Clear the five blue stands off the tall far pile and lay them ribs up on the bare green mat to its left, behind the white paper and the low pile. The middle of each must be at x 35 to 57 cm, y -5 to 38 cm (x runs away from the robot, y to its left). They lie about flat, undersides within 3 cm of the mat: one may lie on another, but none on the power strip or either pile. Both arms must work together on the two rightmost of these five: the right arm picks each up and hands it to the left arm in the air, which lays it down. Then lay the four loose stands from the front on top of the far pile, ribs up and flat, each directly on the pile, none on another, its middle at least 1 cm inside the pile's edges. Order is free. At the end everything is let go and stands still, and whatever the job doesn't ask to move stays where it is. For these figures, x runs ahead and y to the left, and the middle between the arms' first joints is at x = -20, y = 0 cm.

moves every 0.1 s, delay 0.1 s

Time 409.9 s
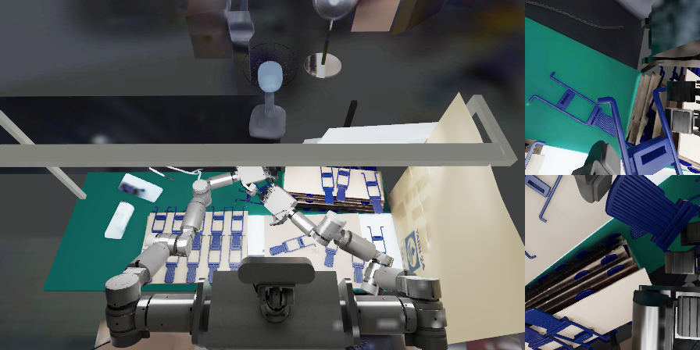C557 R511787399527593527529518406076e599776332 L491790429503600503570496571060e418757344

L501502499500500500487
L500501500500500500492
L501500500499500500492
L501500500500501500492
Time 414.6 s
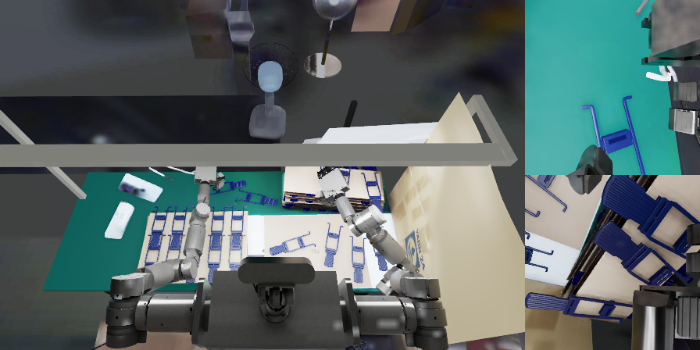C557 R569784416536593508480516403103e619777326 L426819451500600490451508587075e421774328

hold
R500506500
R500512500
R501519499
R501522500501500500500
R500518500
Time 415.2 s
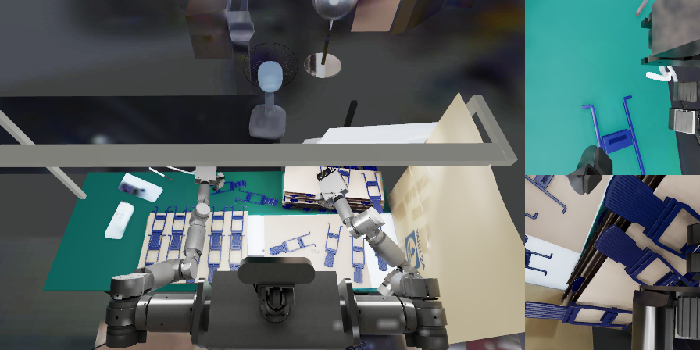C557 R569789416536593508480516403103e619779324 L426819451500600490451508587075e421774328

R500513500
R499508501500500499486e504499501
R498505502500500499486e503497503
R499502502500500500494
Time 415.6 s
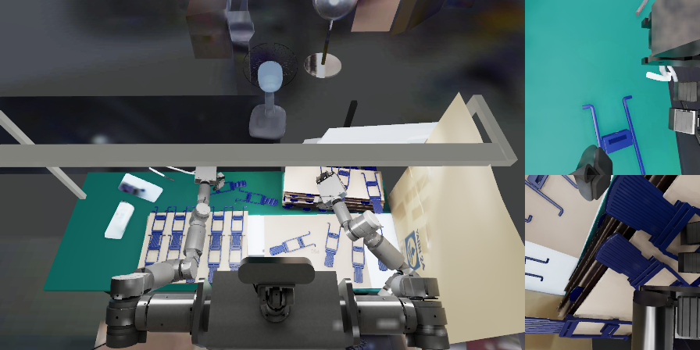C557 R569794416537593509480517404086e620780321 L426819451500600490451508587075e421774328

R500501501500500500488
hold
hold
hold
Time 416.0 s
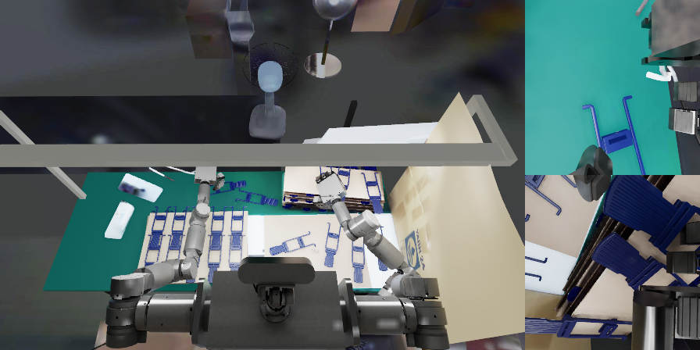C557 R569794417537592509480518404078e620780322 L426819451500600490451508587075e420774328

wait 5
R499495499 L510495498501505499500
R499490498 L519489496503510499500
R487486496501497501500 L530481493504517499500
R476484494502495501500 L538475490504522499500
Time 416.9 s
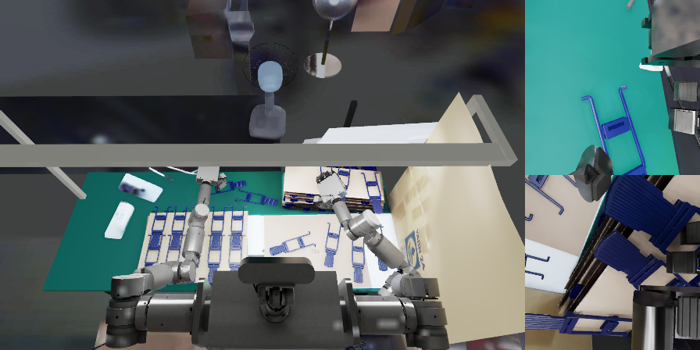C557 R568792416537592509480517403077e619779323 L432816450501600493461507592075e418776326

R458488491503491501500 L541471488504524498500
R444493489504489501500 L541469488503524498500
R438497488503487501500 L540468487503524498500
R437499488501485501500e479496512 L541466487503524498500
